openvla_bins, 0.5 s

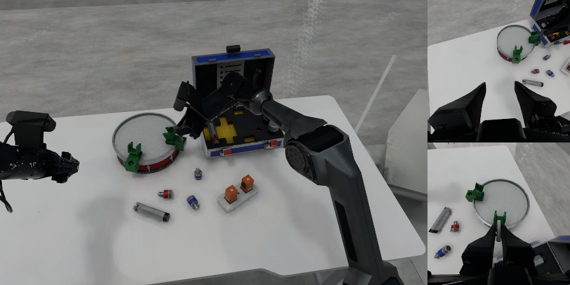R -91 -41 828, -69 42 59, 11 -75 65, 8. L -330 47 634, 6 9 99, 99 10 -6, 57. Camera 723, 2 -65 -76

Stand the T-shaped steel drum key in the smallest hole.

128 128 127 128 129 128 0 131 128 131 132 126 130 146
